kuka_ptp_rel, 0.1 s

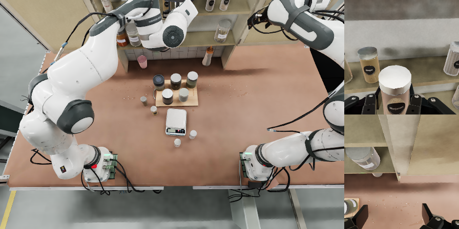R joints 19 -3 -11 -101 -3 118 8, 627 -434 475, 36 1 -93, 3 -100 0, 84. L joints -61 21 17 -80 60 142 -77, 648 -12 555, 92 -10 -37, -11 -99 -1, 43. Camera -92 24 1048, 36 1 -93, -1 -100 -1

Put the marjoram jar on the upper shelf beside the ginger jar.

R: GRIP(84.8)
L: PTP_REL {A1 0.02, A2 -0.04, A3 -0.06, A4 0.00, A5 -0.07, A6 -0.04, A7 0.09}
L: GRIP(21.7)
